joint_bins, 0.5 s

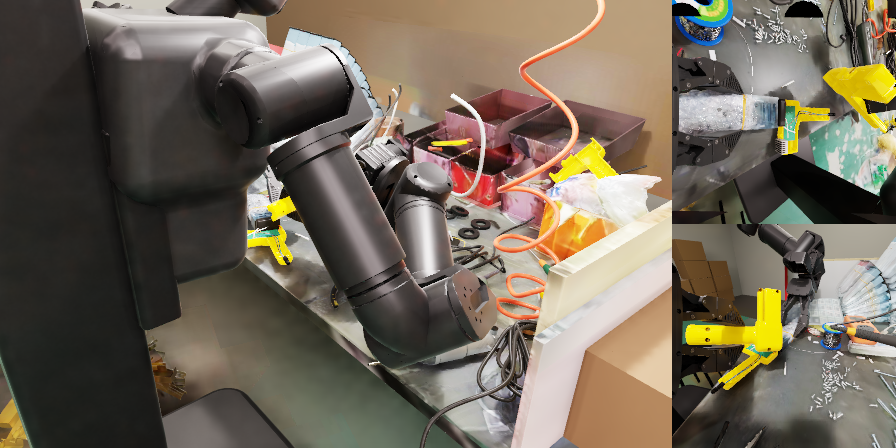R joints -9 -39 32 -129 -143 46 -53, 199 67 126, -16 83 -53, 11 -51 -85, 30. L joints 50 87 21 -113 21 -11 -63, 241 267 25, -19 -57 -80, -95 31 1, 54. Camera -332 -764 602, 54 70 -47, 79 -61 0

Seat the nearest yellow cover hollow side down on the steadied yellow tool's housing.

94 145 164 129 141 142 104 0 128 128 128 128 128 128 128 30
